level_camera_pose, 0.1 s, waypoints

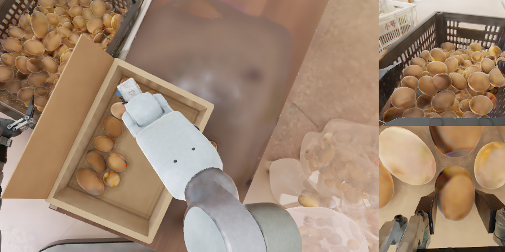R -18 963 54, -3 100 7, 84 -1 54, 42. L -362 898 106, 16 27 95, 99 0 -17, 101. Camera 1000, 12 99 2, 99 -12 0
R495741263497600507584499554042 L409724277516527595599500483101

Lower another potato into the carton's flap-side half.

R495742264496600507585500553030
